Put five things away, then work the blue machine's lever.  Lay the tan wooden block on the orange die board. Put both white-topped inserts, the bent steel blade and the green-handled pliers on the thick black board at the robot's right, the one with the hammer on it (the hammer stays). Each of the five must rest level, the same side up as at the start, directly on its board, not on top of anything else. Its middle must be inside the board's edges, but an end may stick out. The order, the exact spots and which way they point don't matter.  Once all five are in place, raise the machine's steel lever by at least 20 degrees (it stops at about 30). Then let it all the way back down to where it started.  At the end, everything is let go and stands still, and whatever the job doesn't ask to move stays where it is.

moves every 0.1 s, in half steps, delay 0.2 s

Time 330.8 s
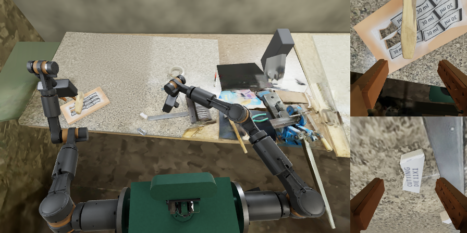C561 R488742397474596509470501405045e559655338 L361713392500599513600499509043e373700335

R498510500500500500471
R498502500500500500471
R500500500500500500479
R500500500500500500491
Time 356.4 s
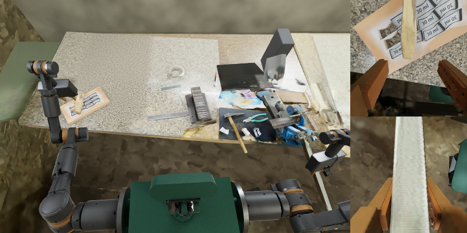C561 R675742301509594466403499474022e668619272 L361713392500599513600499509043e373700335

R512444495466494492490
R510446499468494492490
R508456502474496495490
R506468504482496495490
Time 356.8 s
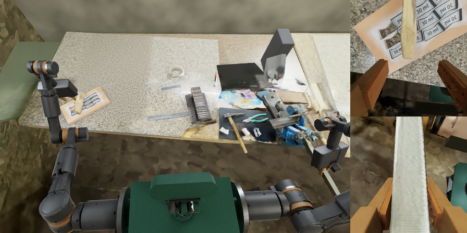C561 R678729298516580442404498471022e662616286 L361713392500599513600499509043e373700335

R504480502488496495490
R502484500492498498490
R502492502e504504504
hold
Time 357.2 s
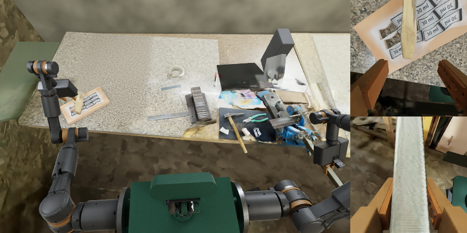C561 R679724298519573435405497470022e659616293 L361713392500599513600499509043e373700335

hold
hold
hold
R496518500510500502490
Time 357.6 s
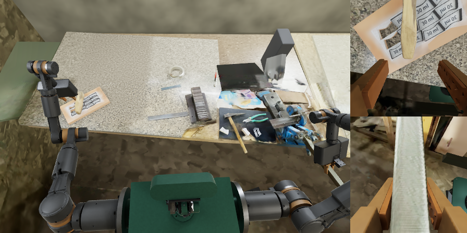C561 R679724298519573434405497470022e660616291 L361713392500599513600499509043e373700335

R492536498520502507490
R490548500528504509490
R490556503534504510490
R488554505534504508490
R488552507532504508490
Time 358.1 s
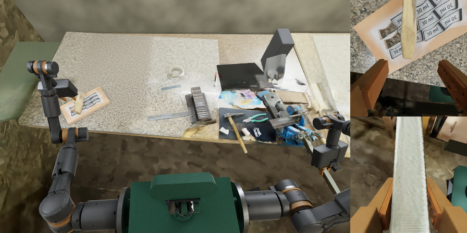C561 R677732299514583447404498472022e664617284 L361713392500599513600499509043e373700335

R490540507524502507490
R492528508518502505490
R496518504512500505490
R496512504508500502490e513512477
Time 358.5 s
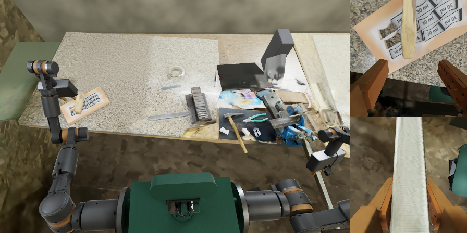C561 R675743301509594466403500475022e670620272 L361713392500599513600499509043e373700335

R498506502
hold
hold
hold
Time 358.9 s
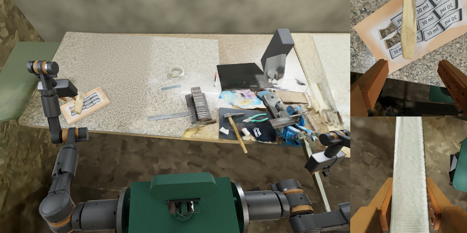C561 R675744301508595469403500475022e671621269 L361713392500599513600499509043e373700335

hold
R500500500500498500527
R500500500500498500527
R500500500500500500520
R500500500500500500509
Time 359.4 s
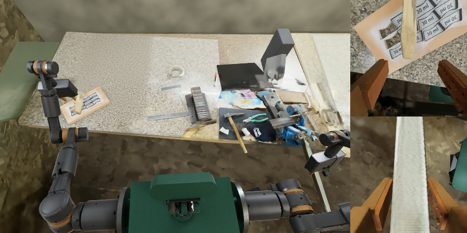C561 R675744302508595470403500475040e671621269 L361713392500599513600499509043e373700335

hold
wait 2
R498476508
R495452516
R495424528
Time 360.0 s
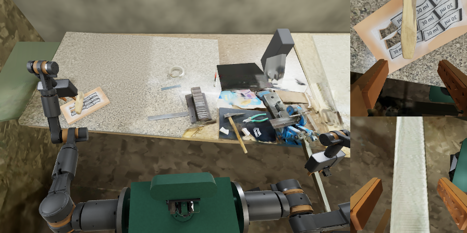C561 R674742301507595469403499474049e670620268 L361713392500599513600499509043e373700335

R492406534
R495424530
R497450520e493492490
R500476508e500500492
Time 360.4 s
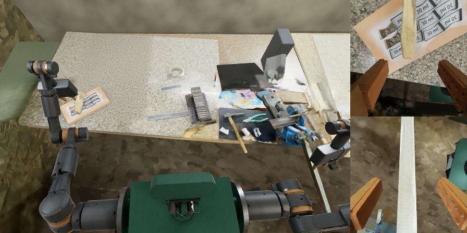C561 R673726307508595470403500474049e667616265 L361713392500599513600499509043e373700335

R500494504
hold
hold
hold
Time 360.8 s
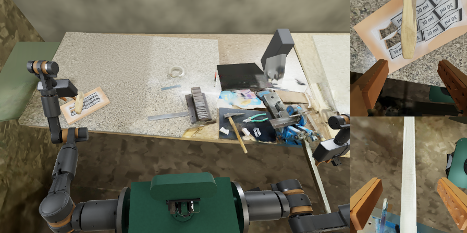C561 R673723308508595470403500474049e666615264 L361713392500599513600499509043e373700335

hold
hold
hold
hold
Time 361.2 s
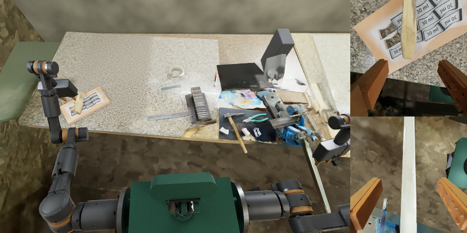C561 R673723308508595470403500474049e666615264 L361713392500599513600499509043e373700335

hold
hold
hold
hold
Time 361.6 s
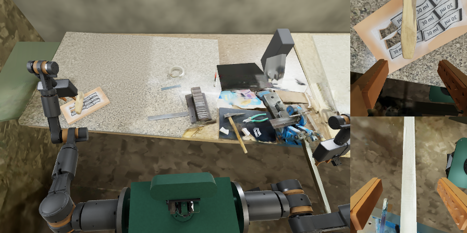C561 R673723308508595470403500474049e666615264 L361713392500599513600499509043e373700335

hold
hold
hold
hold
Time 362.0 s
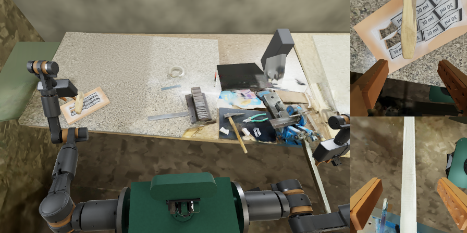C561 R673723308508595470403500474049e666615264 L361713392500599513600499509043e373700335

done
